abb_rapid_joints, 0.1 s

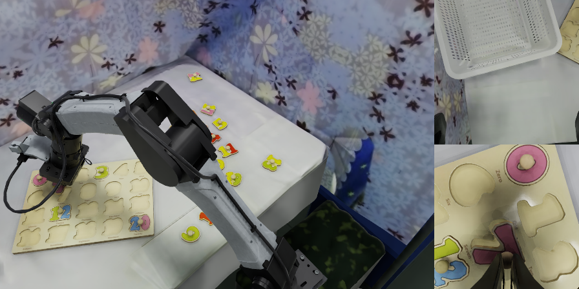R joints 22 132 108 -47 -8 -19, 477 -9 49, 26 25 -93, 68 -73 -1, 9. L joints 13 76 98 -85 6 11, 267 275 313, 48 1 -88, 1 -100 0, 98. Camera -130 6 707, 54 -41 -74, -61 -80 0
T_ROB_R: MoveAbsJ [22.3,131.6,107.9,-46.6,-7.5,-19.3], vmax, fine, tool0;
T_ROB_R: g_MoveTo 9.1;
T_ROB_L: MoveAbsJ [13.1,75.5,98.3,-84.5,6.0,11.5], vmax, fine, tool0;
T_ROB_L: g_MoveTo 98.2;

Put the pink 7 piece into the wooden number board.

T_ROB_R: MoveAbsJ [22.6,132.1,107.2,-45.8,-7.4,-18.6], vmax, fine, tool0;
T_ROB_R: g_MoveTo 0.0;
